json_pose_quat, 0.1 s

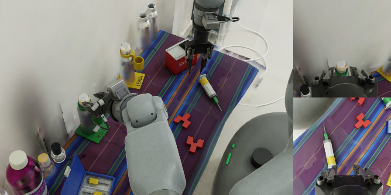R 408 -211 79, -4 20 -98, 78 62 10, 40. L 607 135 190, 77 -28 -57, -34 -94 0, 41. Camera 141 676 1068, 29 -55 -78, -89 -46 0
{"right": {"position": [0.408, -0.211, 0.079], "rotation": [0.061, -0.430, -0.897, -0.084], "gripper": 0.040}, "left": {"position": [0.607, 0.135, 0.190], "rotation": [0.080, 0.874, -0.154, 0.455], "gripper": 0.041}}

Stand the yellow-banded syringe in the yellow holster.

{"right": {"position": [0.393, -0.216, 0.071], "rotation": [0.063, -0.394, -0.915, -0.065], "gripper": 0.041}, "left": {"rotation": [0.081, 0.874, -0.154, 0.454], "gripper": 0.042}}
